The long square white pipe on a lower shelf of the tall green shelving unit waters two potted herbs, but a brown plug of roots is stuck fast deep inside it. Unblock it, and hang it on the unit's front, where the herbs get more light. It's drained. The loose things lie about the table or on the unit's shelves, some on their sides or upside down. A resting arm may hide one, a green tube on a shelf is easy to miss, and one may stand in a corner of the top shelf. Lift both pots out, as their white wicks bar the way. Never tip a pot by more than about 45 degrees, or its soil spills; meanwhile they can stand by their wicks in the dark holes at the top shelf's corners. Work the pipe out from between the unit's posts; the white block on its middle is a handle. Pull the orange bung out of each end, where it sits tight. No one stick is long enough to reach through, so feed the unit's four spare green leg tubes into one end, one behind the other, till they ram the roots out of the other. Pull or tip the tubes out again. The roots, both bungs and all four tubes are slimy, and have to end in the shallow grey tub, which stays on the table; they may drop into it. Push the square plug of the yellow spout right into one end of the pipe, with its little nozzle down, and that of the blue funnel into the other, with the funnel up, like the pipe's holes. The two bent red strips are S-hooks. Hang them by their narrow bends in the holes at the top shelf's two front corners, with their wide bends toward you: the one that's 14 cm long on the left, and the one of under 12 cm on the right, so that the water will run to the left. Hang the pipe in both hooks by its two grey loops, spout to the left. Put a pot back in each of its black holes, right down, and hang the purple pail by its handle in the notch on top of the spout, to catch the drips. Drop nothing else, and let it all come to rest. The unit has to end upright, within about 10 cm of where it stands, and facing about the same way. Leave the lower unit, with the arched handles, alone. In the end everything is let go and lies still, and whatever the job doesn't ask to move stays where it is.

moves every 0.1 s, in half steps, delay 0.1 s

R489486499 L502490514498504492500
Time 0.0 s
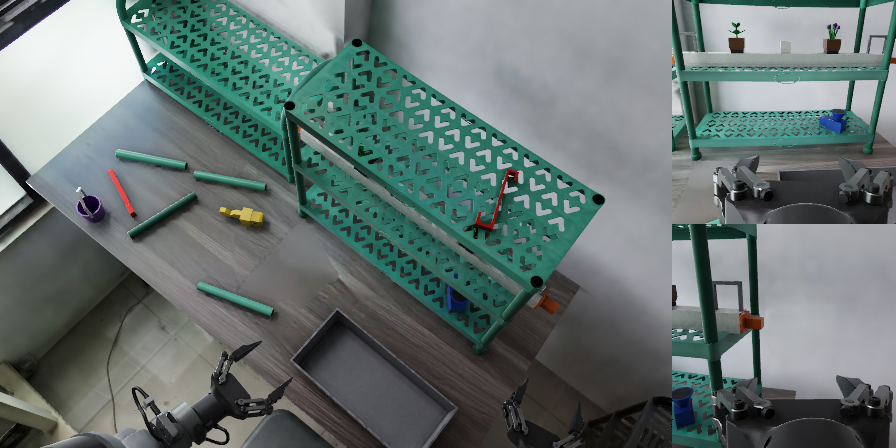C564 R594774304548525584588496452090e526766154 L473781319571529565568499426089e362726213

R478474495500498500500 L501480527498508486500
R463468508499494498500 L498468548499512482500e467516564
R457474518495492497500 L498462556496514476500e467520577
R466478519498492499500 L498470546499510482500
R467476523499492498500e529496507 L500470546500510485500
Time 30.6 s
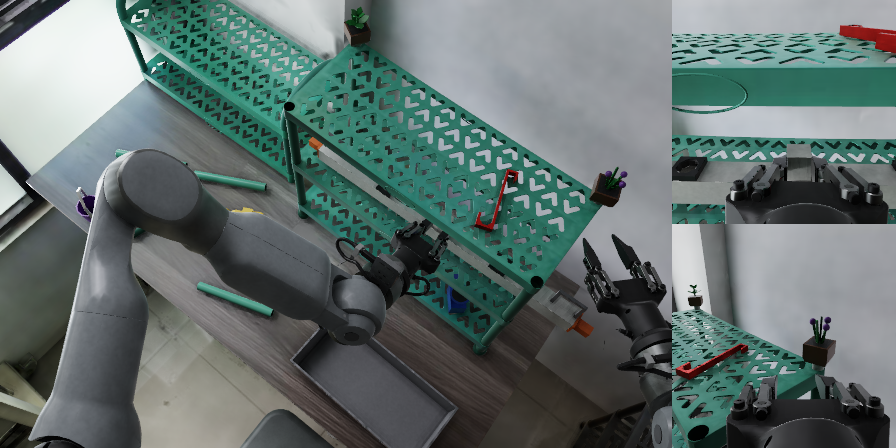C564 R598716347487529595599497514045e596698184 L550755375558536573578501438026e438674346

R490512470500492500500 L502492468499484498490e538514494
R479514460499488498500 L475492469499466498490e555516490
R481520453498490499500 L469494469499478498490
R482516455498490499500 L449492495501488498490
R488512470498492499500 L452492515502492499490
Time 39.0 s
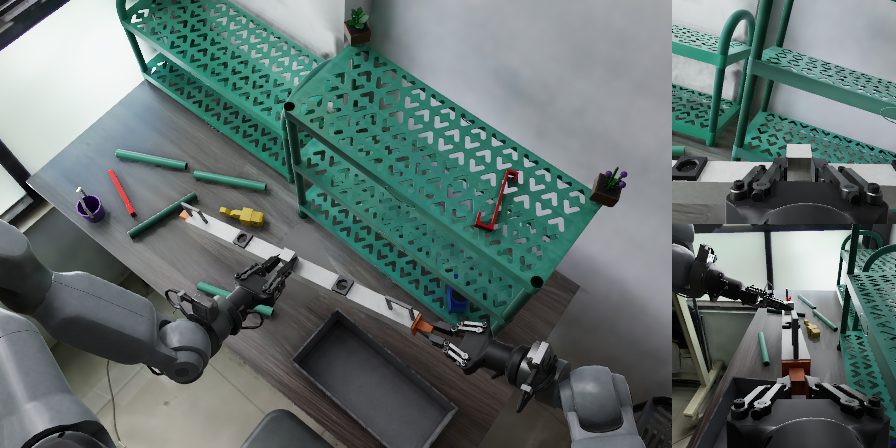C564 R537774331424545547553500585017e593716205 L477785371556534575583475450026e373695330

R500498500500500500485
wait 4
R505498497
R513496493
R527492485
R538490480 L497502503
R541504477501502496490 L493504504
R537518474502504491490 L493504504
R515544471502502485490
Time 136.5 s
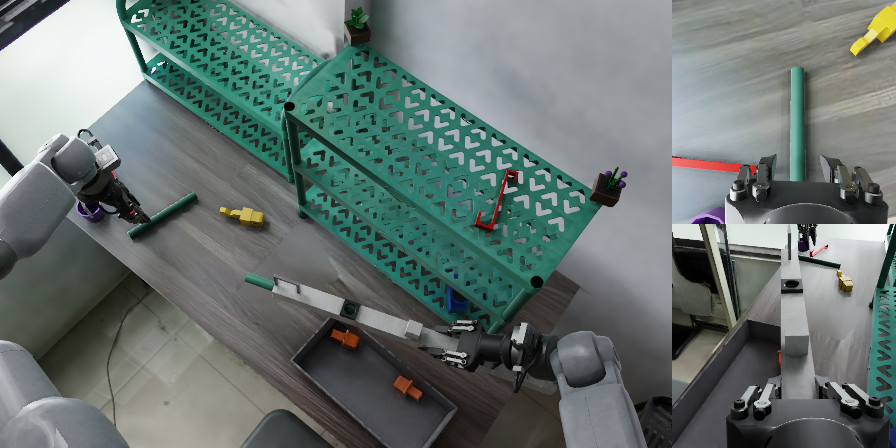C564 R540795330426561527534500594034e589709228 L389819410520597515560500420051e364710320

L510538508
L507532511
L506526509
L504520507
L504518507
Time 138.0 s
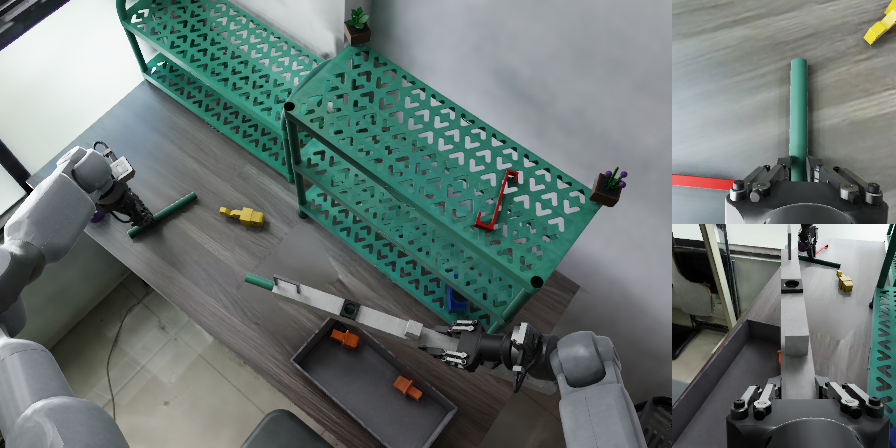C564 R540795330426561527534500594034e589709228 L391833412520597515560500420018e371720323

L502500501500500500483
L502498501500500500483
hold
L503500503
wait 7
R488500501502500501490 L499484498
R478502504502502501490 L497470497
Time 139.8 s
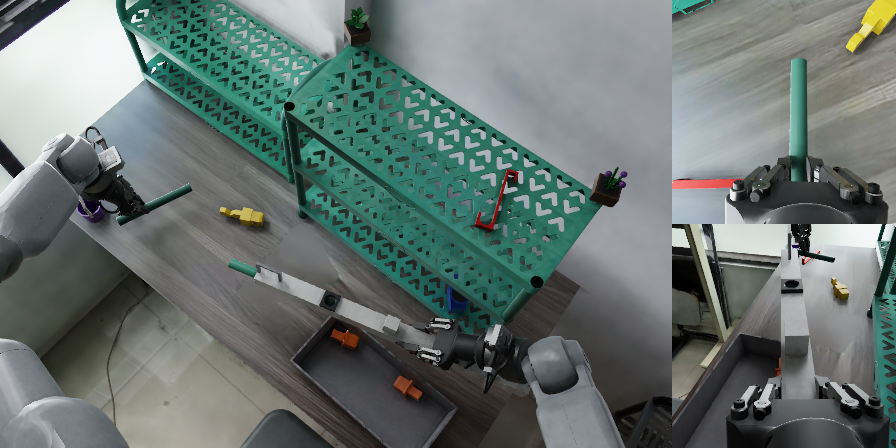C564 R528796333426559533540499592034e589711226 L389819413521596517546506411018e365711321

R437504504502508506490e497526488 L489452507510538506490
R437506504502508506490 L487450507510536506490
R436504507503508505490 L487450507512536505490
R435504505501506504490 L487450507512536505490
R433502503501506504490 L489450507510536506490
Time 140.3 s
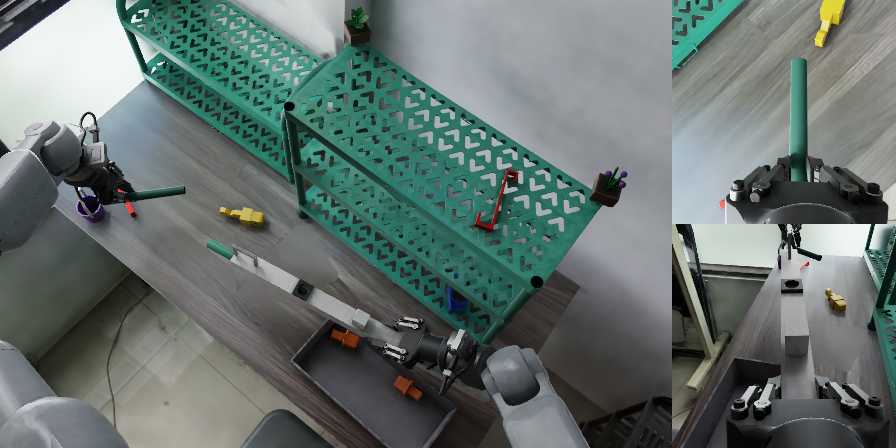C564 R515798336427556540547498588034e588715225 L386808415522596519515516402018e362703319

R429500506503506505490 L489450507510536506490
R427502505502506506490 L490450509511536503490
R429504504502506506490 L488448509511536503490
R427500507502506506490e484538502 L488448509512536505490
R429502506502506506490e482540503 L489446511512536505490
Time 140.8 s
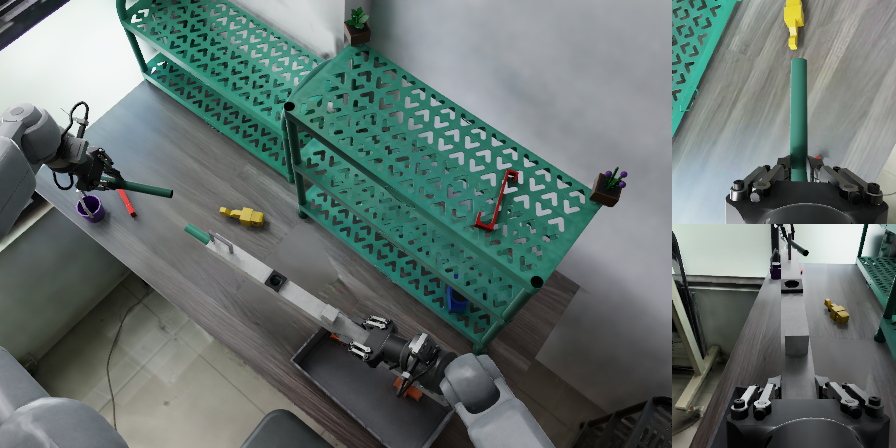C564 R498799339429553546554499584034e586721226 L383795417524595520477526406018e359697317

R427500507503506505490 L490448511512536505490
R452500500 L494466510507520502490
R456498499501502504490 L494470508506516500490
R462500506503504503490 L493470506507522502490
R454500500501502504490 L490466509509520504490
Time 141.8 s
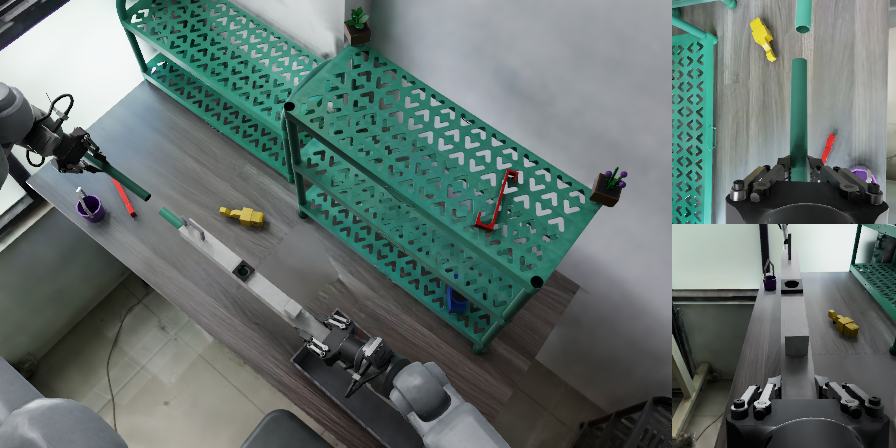C564 R481801342431550553561500579034e580730229 L380780418527594521441533426018e356692314

R489496499e497512495 L509492496
R493496498 L513496494
R495496497 L514498492
R497498497 L510502491
R497498497 L505502495
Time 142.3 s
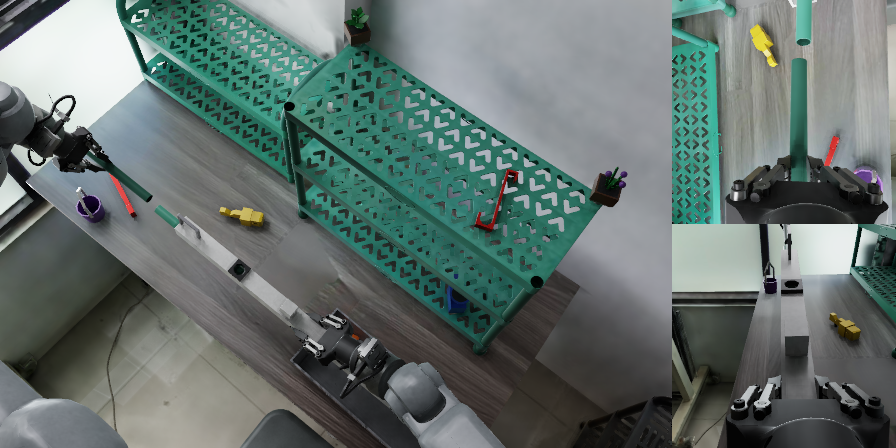C564 R479801342431549554561499579034e579731229 L382779417528594521439534429018e356690313

hold
hold
hold
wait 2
L504502493501502502490
L507502486
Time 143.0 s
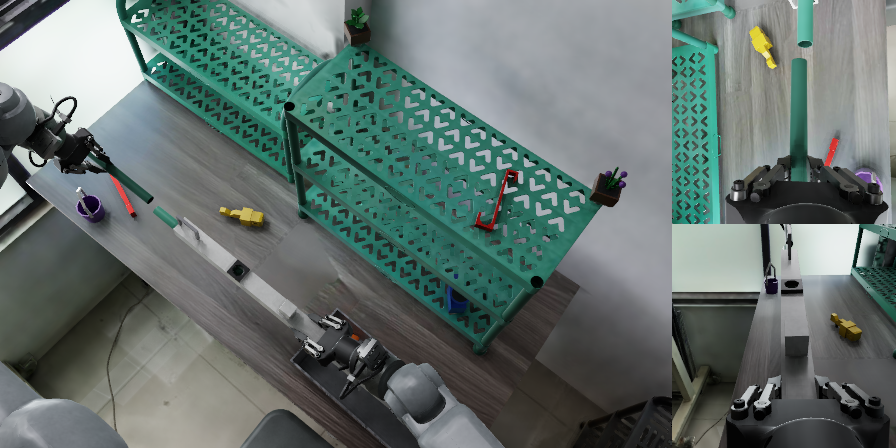C564 R479800342431549553561499579034e579731229 L383779417528594521439534429018e355689313

L520506474
L533510467
L549510458
L555508459
L549506466
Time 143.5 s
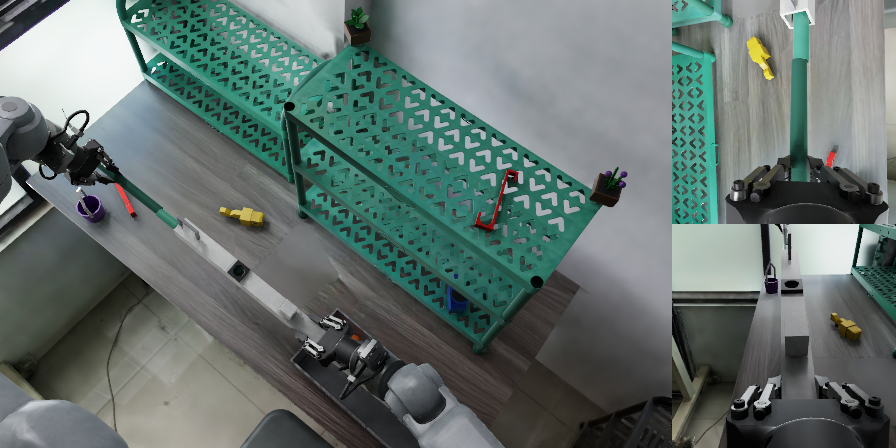C564 R479801342431549553561499579034e580731229 L389780410526594522439534429018e353683309

L542508470
L535508474
L535508476
L530506480
L525504483
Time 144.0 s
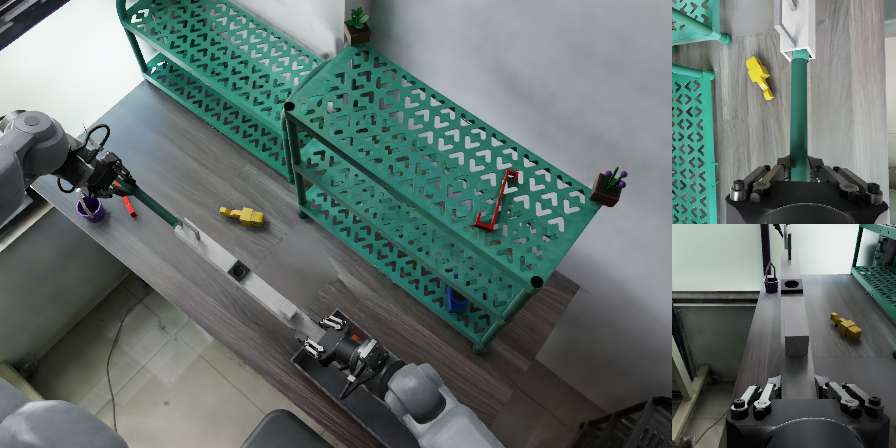C564 R479801342431549553561499579034e580731229 L397781405526594522438534429018e353680308

L517504487
L514504490
L510502491
L514502490
L514504490
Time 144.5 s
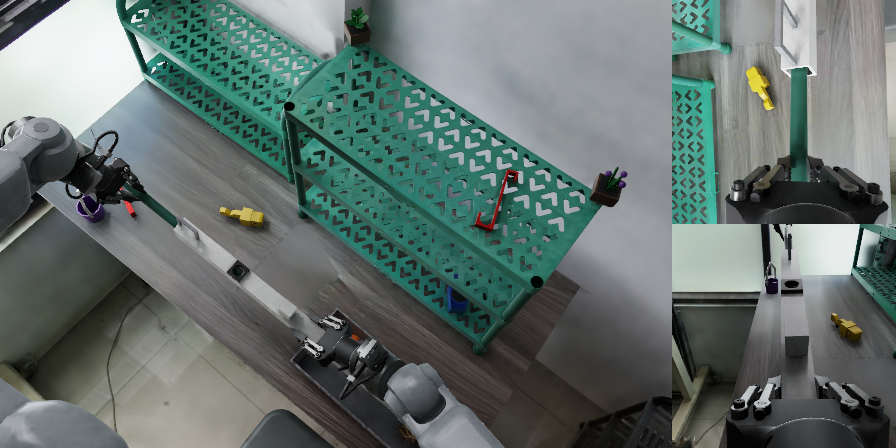C564 R479800342431549553561499579034e579731229 L401782401527594521438534429018e352679307

L511502493
L503502495
hold
hold
hold
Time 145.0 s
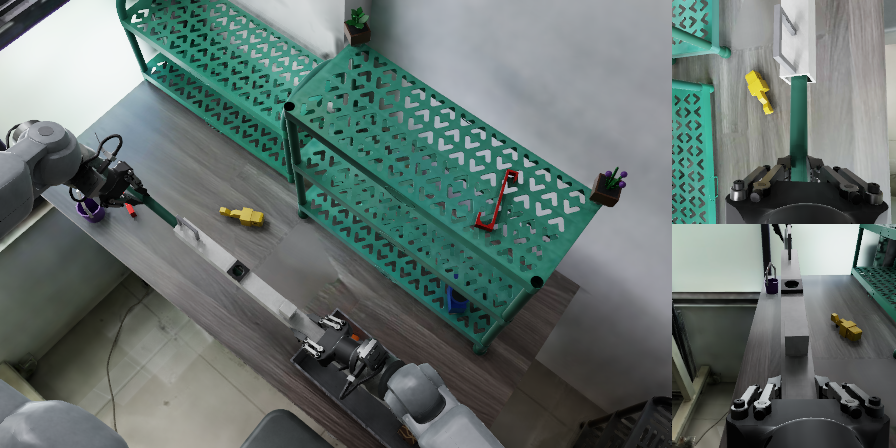C564 R479800342431549553561499579034e580731228 L403782400527594521438534429018e352678307

hold
R516504490
R531508477
R552518463
R563520456
R556520460
R558516460 L514502490
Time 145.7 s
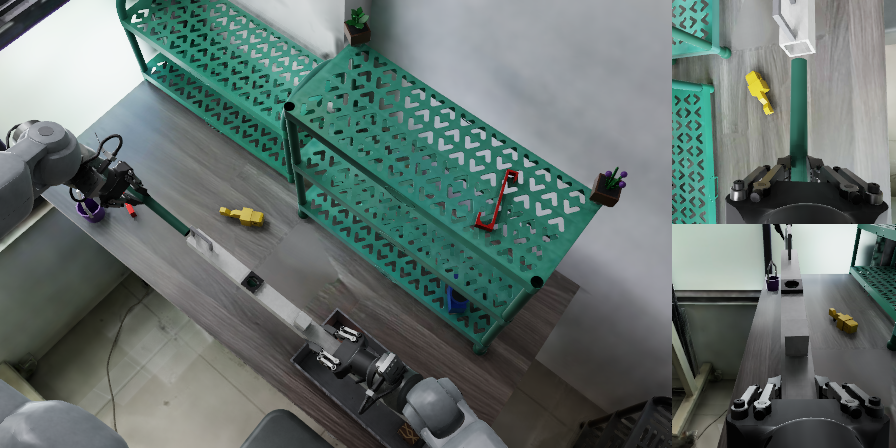C564 R487802335431548554561499579034e584729221 L403782400527594521438534429018e352678307

R561510455498500499490 L525506479498502501490
R563510458495500497490 L531508475
R565504462497500495490e518486450 L539512467494502502490
R563496463496500493490e517484448 L551514458494504502490
R565494462494502493490 L564514452494506500490
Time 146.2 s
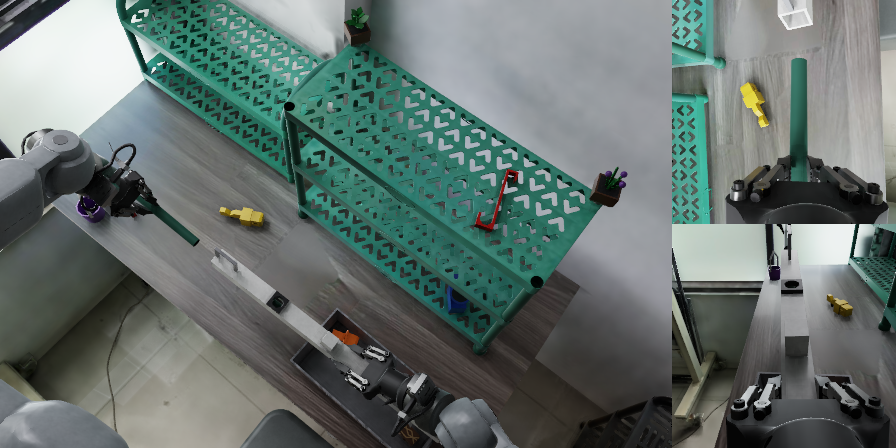C564 R501803326431551552560499580034e588726210 L409784394526595519437531429018e352678307

R549496473 L543510466496504501490
R551496474498500494490 L545510467496504501490
R557494466497498495490 L549512460494504502490
R566494462496500493490 L562514453494504500490
R551498474497502495490 L543510468
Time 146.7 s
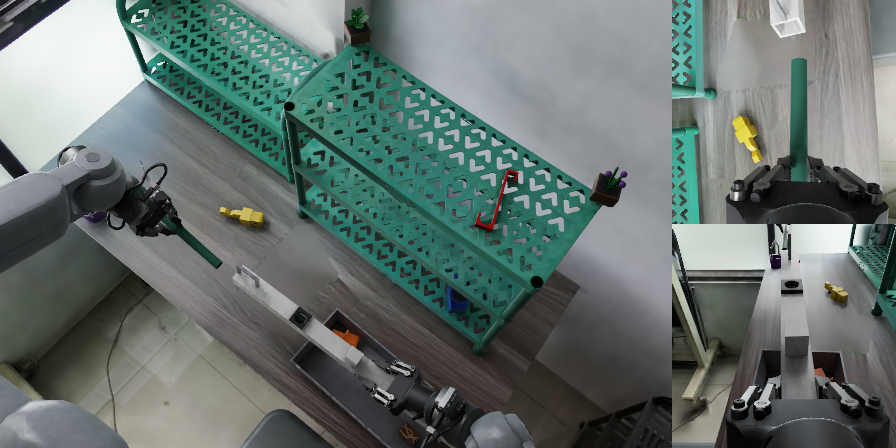C564 R513801318433555550559500581034e592720201 L421788384525596513435527429018e353681309

R548496471497500495490 L545510465496504499490
R555496465497498495490 L551512460494504502490
R568494461496500493490e504482451 L562514453492506502490
R552498472497502495490e502490462 L545508467496504499490
R551496472497502497490 L543506468496502499490
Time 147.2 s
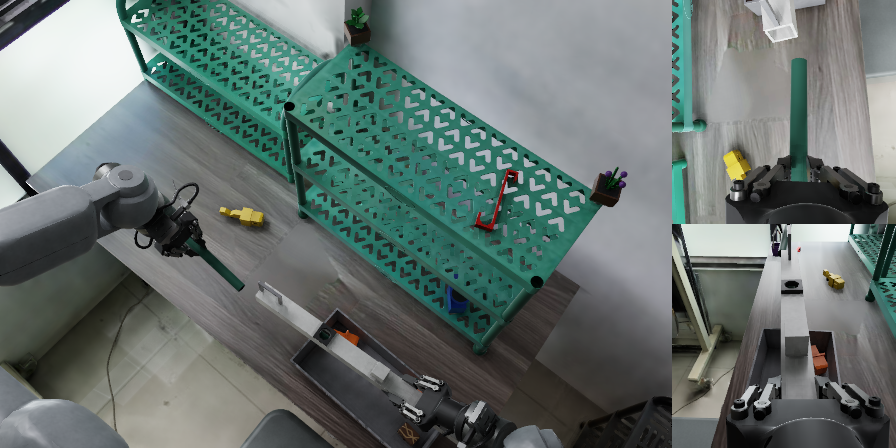C564 R525799310435559548558499581034e593715192 L433791374524597508433523430018e355687312

R552498463495500495490 L547510461494502502490
R569496463494502493490 L562514453494506500490
R552496472497502495490 L544508470
R552498472497502495490 L544506470496504499490
R559496464496500493490 L550508464496502501490
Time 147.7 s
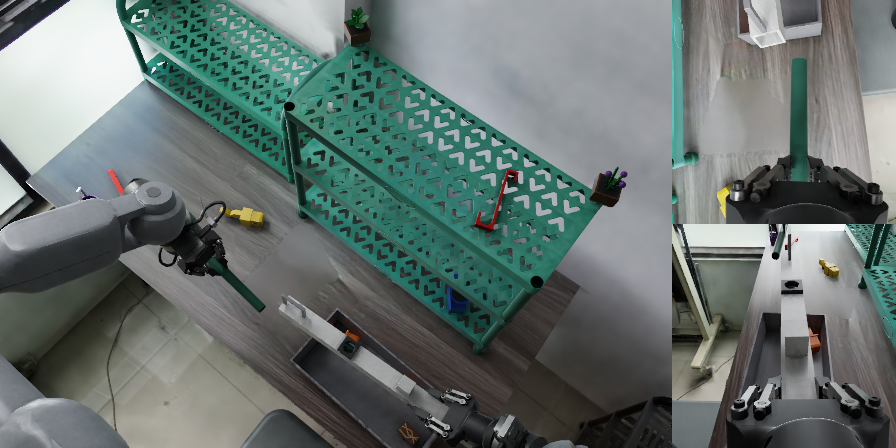C564 R535797304437562546558499581034e594711185 L443795365524597503431519430018e357693315

R568496461496500493490 L562510455496504499490
R555498473497502495490 L545506467
R554498471495502495490e497496472 L544506470496504501490e518546512
R559496464495500495490e496494468 L550508464494502502490e524560514
R571496463496504493490 L562512453494504500490
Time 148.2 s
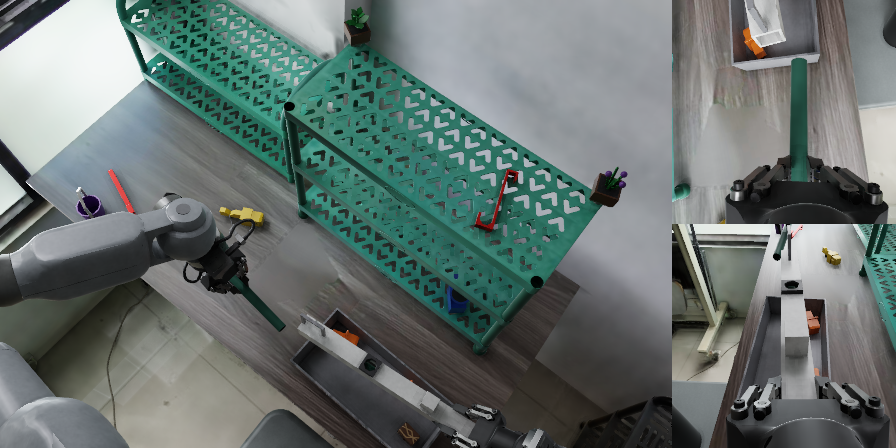C564 R547795295438566543556499583034e594708178 L455798355521598498429514431018e362704319

R554500469497502495490 L541508468
R552496472497502495490 L543506468496502499490
R560494468497502495490 L550510462494502500490
R571492463496502493490 L560514453494504500490
R557496473497502495490 L541508468
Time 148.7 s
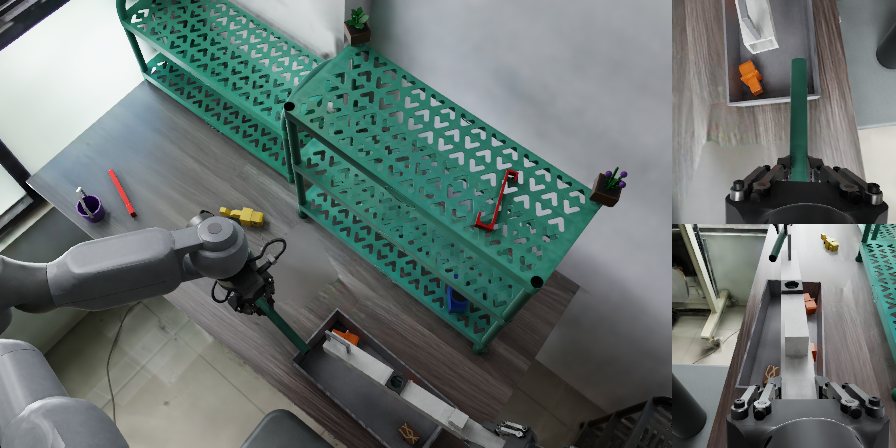C564 R560794287441570540556499583034e593705173 L467801345521598493428510431018e369716322

R553494474497502495490 L541506468496504501490
R559494464495500495490 L548510462494504502490
R570492461494502493490 L558514454492504500490
R555494473497504495490 L538510471
R551494474497502495490 L540508473496502501490e536512519
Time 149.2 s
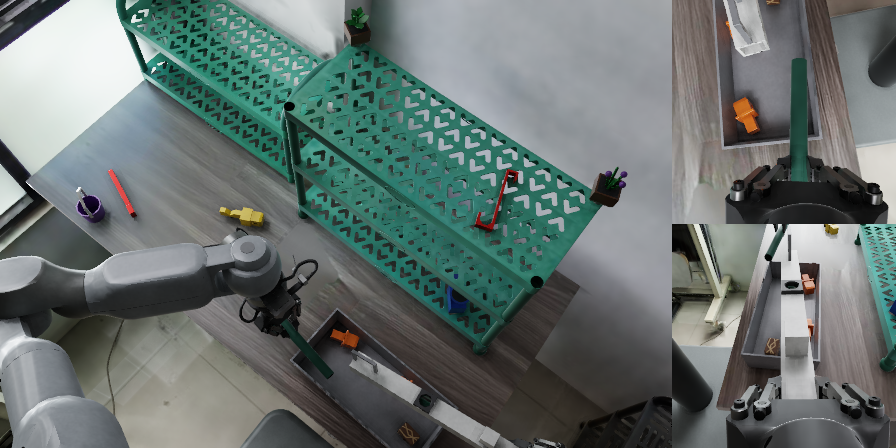C564 R572792280443573538555500583034e592702169 L479804335519597488426506433018e379726325

R559494464497500495490 L549512464494502502490e547514523
R570492461496502493490e492498479 L559514456494504502490
R554494471497504495490 L540510471
R552496470497504497490 L537514474496502501490
R559498457495502495490 L542522472
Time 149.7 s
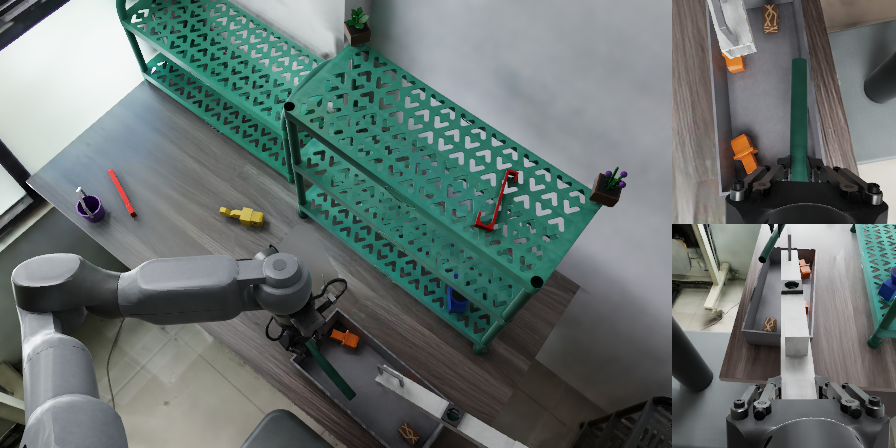C564 R584790273446576536554499584034e591701166 L490808326518597483425503434018e389732329

R573494454494504493490 L547526465496502501490e547516512
R559498466497502495490 L538542473e539514508
R547508475497502495490 L531558486
R526508483 L514540492
R513508493 L505520495
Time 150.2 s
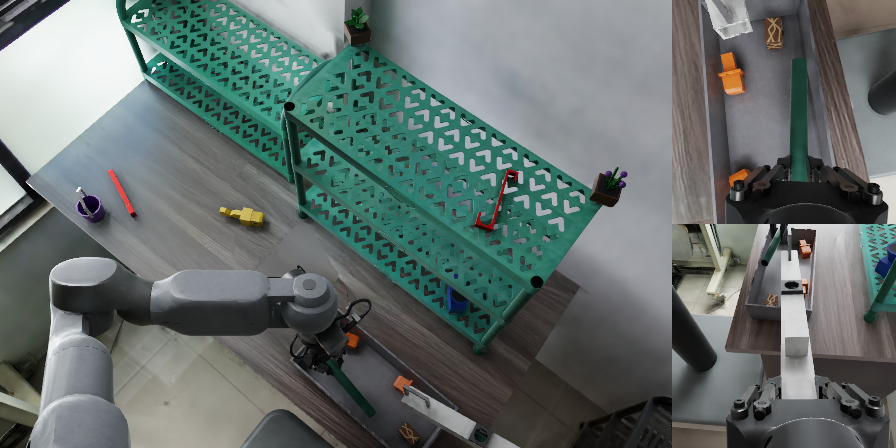C564 R595790265449579534554499584034e591700164 L499817319517597481424501435018e399737330

R507512494 L506510500
R505512495 L506508498500500500522
R502508493 L502504499500500500522
R505506495 L502500501499500498518
R505504495
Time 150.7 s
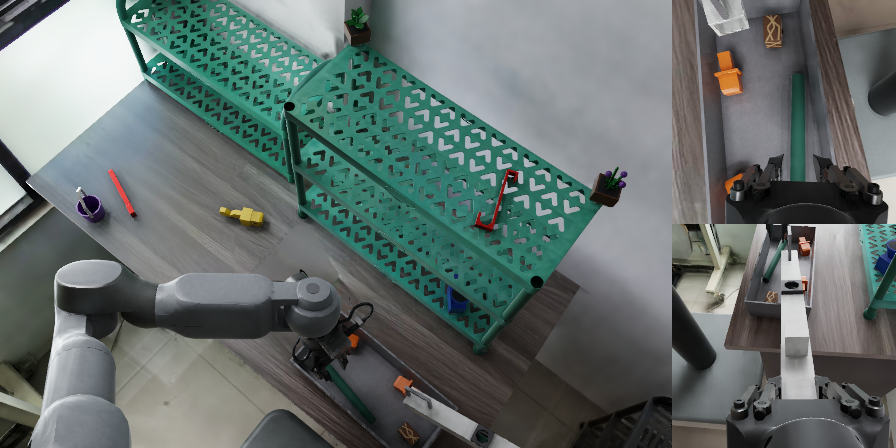C564 R596791265449579534554499584034e591701165 L500820318517597481424501435036e400738329

R505504495
R505504495
R505504495
R503502495
R501500496
R498486499495500495490 L499488502e501484512
R496472499494500491490 L497474503e500478515
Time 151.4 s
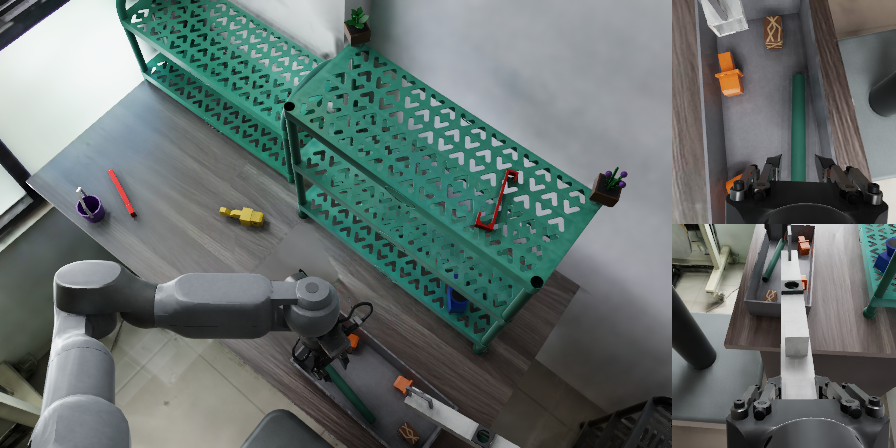C564 R596791265450580534555499584034e591701165 L500820318517597481424501435038e400738329

R493460506496500491490 L493450512
R497460505496500491490 L490436515500498500500
R497470505498500492490 L494444518
R497470503498500492490 L484470535502494499520
R496470501496502493490 L470490551500490500520e468468504
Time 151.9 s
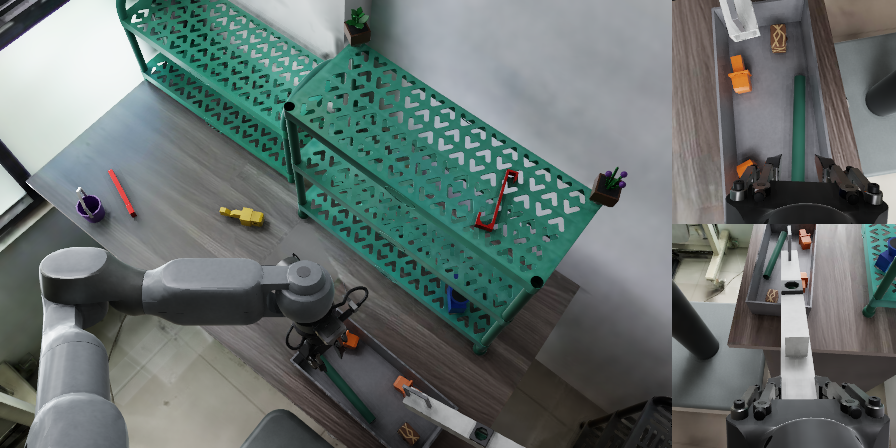C564 R595784266456585528554500584034e591698163 L497808322518597481425501433042e396732332

R497472503497500495490e499482498 L473496546500492500513e472468505
R501480502e502482499 L472502549500492500500
R501484502499500496490 L468508552499490498500
R497486503 L467508556500488500500
R496488501499500496490 L468508552500490500500
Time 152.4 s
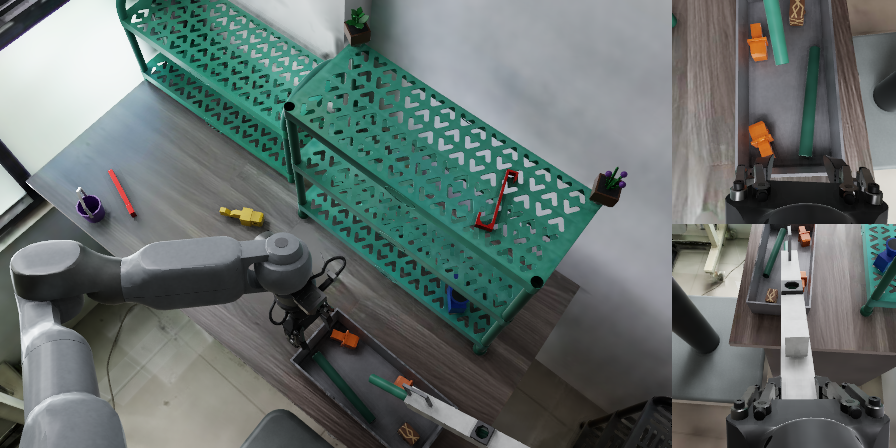C564 R594779266460587527554500584034e591695163 L490808335520596482431501428058e389726332

R501490498 L466508559499488498500
R500490500498500499490 L466508552500488500500
R500490500497502497490 L468508552500490500500
R499488502 L467510556499490498500
R497488503 L467510554500488500500
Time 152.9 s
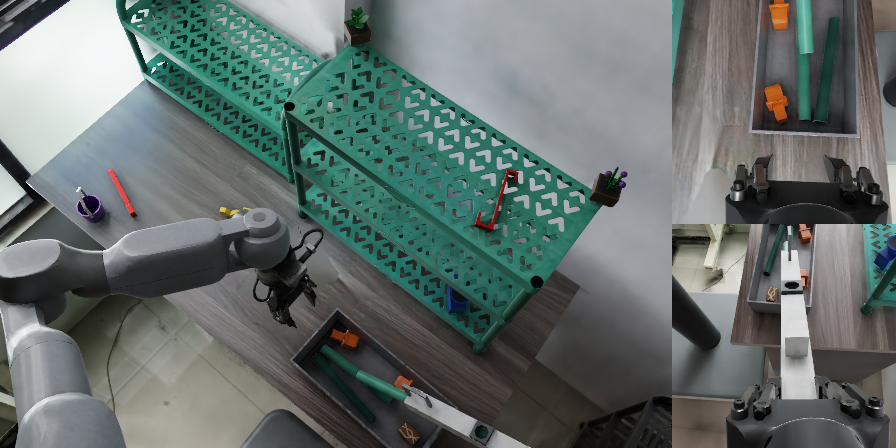C564 R593777266462589525555500584034e591695163 L482810348523596484438502422058e384723330

R502488499499500498490 L466508552498488501500
R500488500497500497490 L465508557498488501500
R501488502 L467508556500488500500
R499488502e500484500 L469508554500490500500
R498488501499500496490e500482500 L463508557500488500500
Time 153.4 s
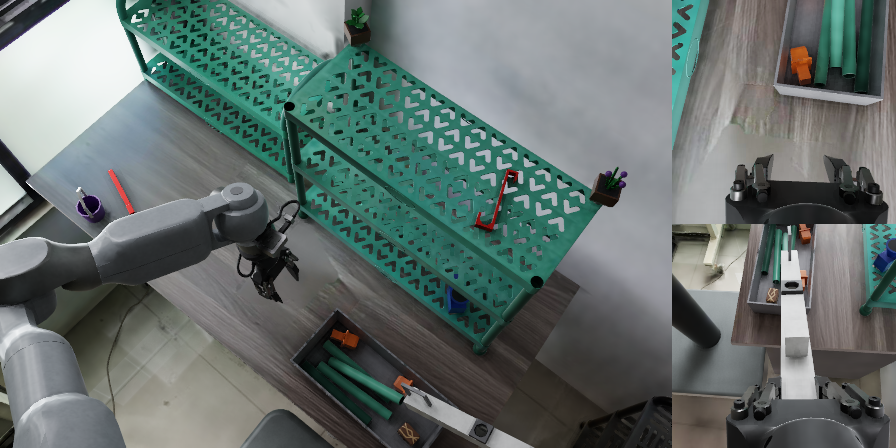C564 R593775267463590524555500584034e591694163 L474812362525596485446501416058e381721329

R499488502 L466508552500488500500
R499488504 L467508554499488498500
R501490502498502499490 L465510557499488498500
R498490501 L465508555500490500500
R495486503499500496490 L467506554500490500500
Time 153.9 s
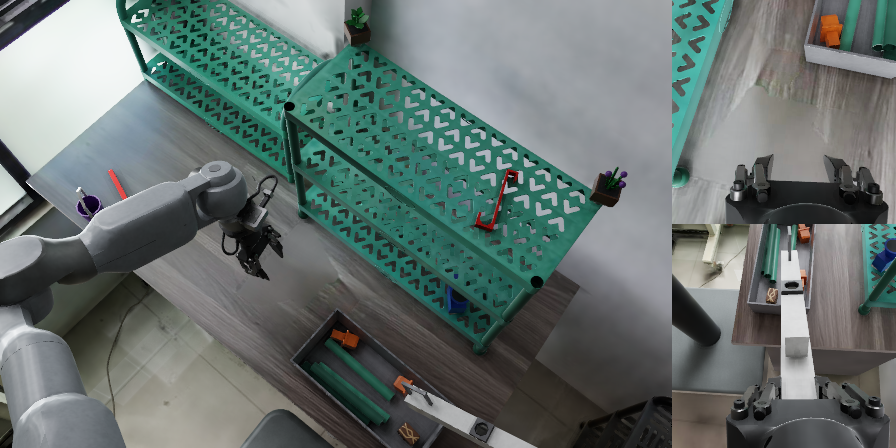C564 R592772267465591523555500583034e591692163 L465814375528595487454502411058e380720329

R497482503498500494490 L468506560499488498500
R497480503 L471506553499488498500
R497480503499500496490 L468506552498488501500
R495478503497500495490 L468506558498488501500
R495478505e502480508 L471504555499490498500
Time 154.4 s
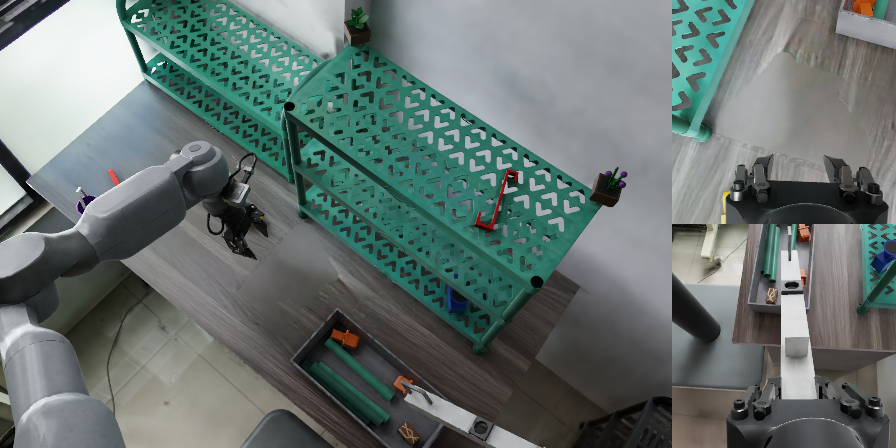C564 R591768267468592521555500583034e591691163 L457816389530595489462501407058e382721330

R495478505499498496490e502478506 L469504554499490498500
R497476505498500494490 L468506558500488500500
R495478505 L471506553500488500500
R497482503497500497490 L473504546499490498500
R499484502 L476504543499492498500
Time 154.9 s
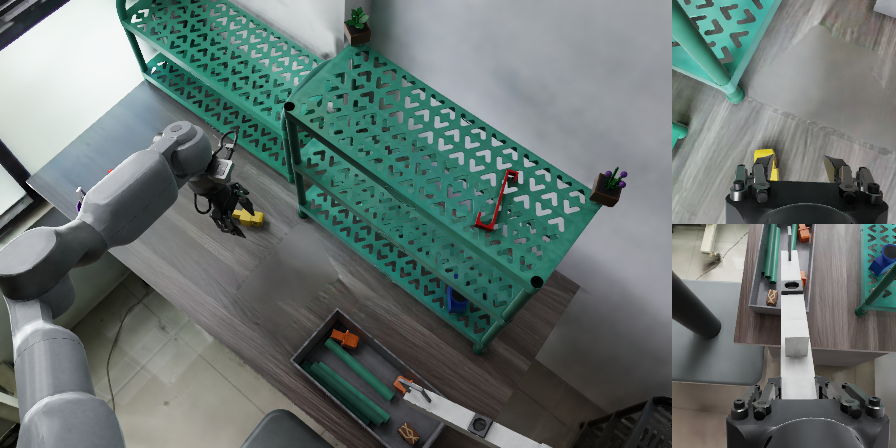C564 R590764268471594520555500584034e591688165 L449818402532594492471501404058e387722332

R497484505499500496490 L479502539500492500500
R497488503 L483502529500492500500
R496490501e501482504 L486502524
R498494501e501480502 L493500514
R502492501499500498490 L495500512500498500500
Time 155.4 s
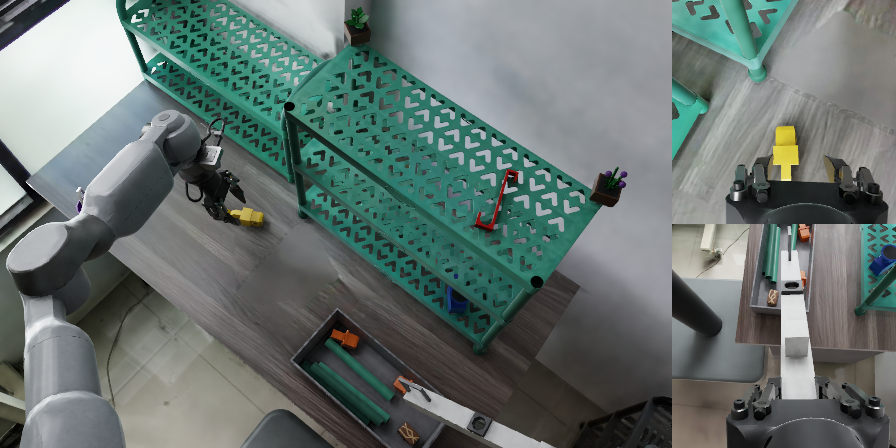C564 R589761269472594518555500583034e592686165 L445819410533594493476502403058e392723334

R501492502 L495500512498498501500
R498494501499500498490 L493500512e513490511
R498496501 L493500514500496500500e509488510
R500494500e499482504 L489504513
R500494500498500499490e499480504 L492502510
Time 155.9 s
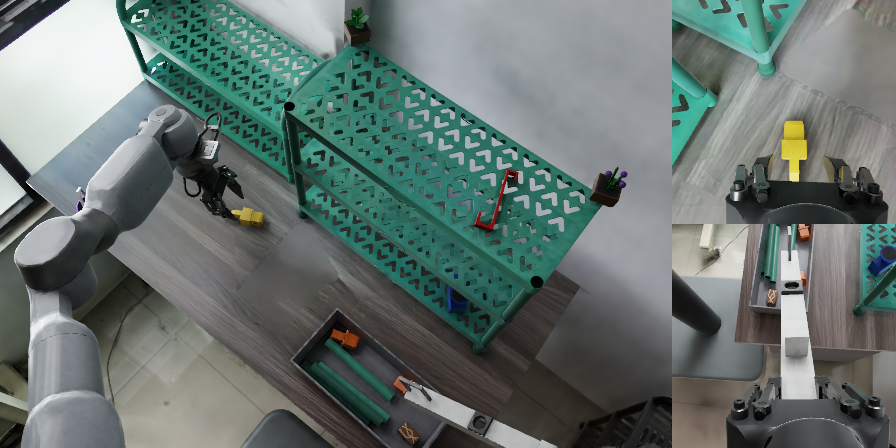C564 R589760269473595518555499584034e592684166 L444819413533594493478501402058e394722336

R502494501 L498500507
hold
hold
hold
hold
